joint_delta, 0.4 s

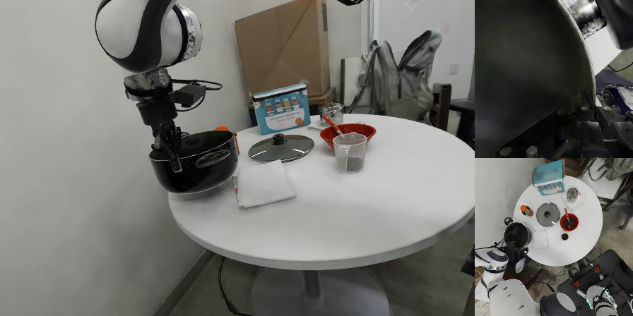R joints 17 58 11 -66 -12 124 -19, 700 314 144, 1 1 -100, -75 66 0, 4. Camera 189 462 345, 78 -49 -39, -59 -78 -22

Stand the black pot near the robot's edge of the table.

R476229460129526598695496
